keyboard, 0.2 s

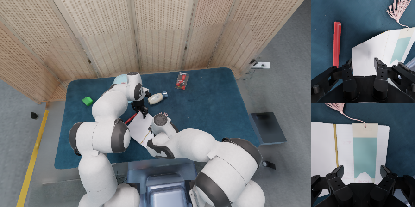R 25 1103 277, -2 100 0, 84 2 -55, 80. L -93 1092 423, 10 89 -45, 80 -34 -49, 45. Camera 1165, 1 91 43, 100 -1 0

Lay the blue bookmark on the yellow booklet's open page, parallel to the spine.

-
